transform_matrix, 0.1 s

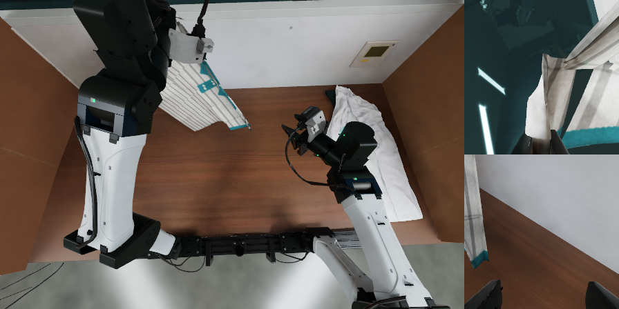R 348 -161 319, 81 53 -27, 58 -79 19, 49. L 460 156 570, 99 5 -11, -13 36 -92, 11. Camera 62 26 804, 37 -1 -93, -4 -100 -1
right matrix: 0.116 0.582 0.805 0.348 0.307 -0.792 0.528 -0.161 0.945 0.186 -0.270 0.319; gripper: 0.049
left matrix: 0.004 -0.125 0.992 0.460 -0.931 0.361 0.050 0.156 -0.364 -0.924 -0.115 0.570; gripper: 0.011

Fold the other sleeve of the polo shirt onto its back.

right matrix: 0.117 0.581 0.805 0.348 0.308 -0.792 0.527 -0.161 0.944 0.187 -0.272 0.319; gripper: 0.050
left matrix: 0.007 -0.132 0.991 0.461 -0.932 0.359 0.054 0.156 -0.363 -0.924 -0.121 0.567; gripper: 0.000
